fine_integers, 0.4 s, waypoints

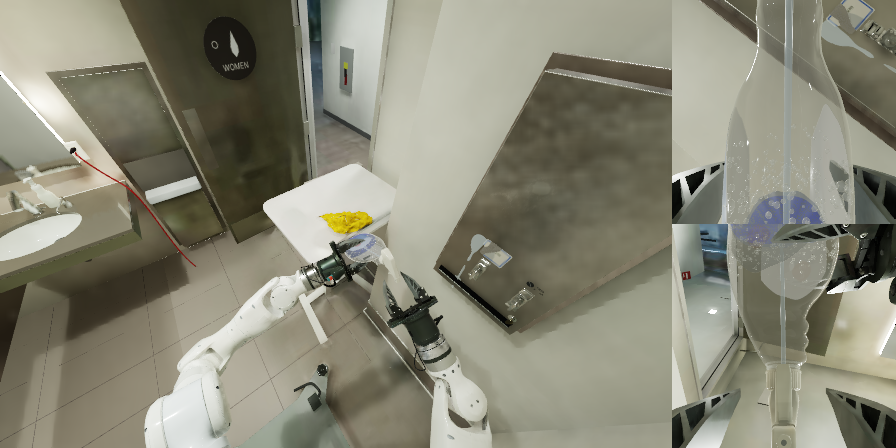R 526 179 224, 11 93 36, -98 16 -11, 55. L 552 338 172, 95 -19 24, 7 -62 -78, 56. Camera 204 11 780, 40 57 -72, 82 -57 1
52604,17894,22367,-9106,9107,11593,5540,55177,33817,17218,-13907,8874,-19664,5592

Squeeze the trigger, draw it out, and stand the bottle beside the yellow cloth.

51209,17506,23693,-8463,8528,12114,5636,53618,33482,17315,-14895,8143,-20149,1484
